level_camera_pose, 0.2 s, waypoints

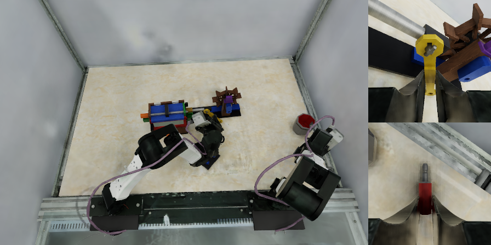R 492 943 396, 59 68 43, 57 3 -82, 17. L 92 900 559, -1 5 100, 79 -61 4, 13. Camera 963, -3 86 51, 100 4 0
R623736349559568543557503418017 L523725390499505600579439504013

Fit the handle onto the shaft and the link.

R620726348559567544558502418003 L524724390498503600568427504000
